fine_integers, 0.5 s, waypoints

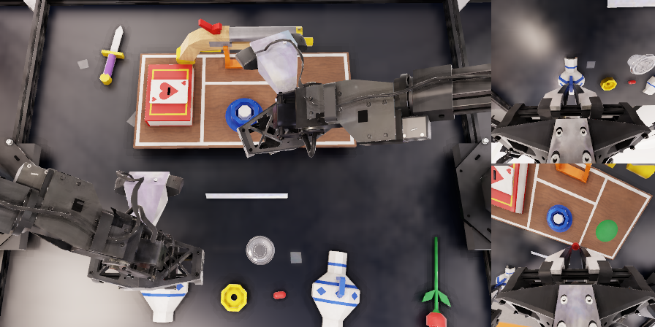R 99 -60 81, 23 8 -97, 36 -93 1, 17. L -133 138 54, -18 0 -98, -2 -100 0, 8. Camera -131 -2 693, 27 1 -96, 0 -100 -1
9910,-5965,8144,-30261,-5623,-3821,1709,-13324,13803,5405,31276,-266,-2839,791

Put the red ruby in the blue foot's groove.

14621,95,8464,-29474,-7364,-3850,204,-13279,13720,5452,31204,-279,-2785,0
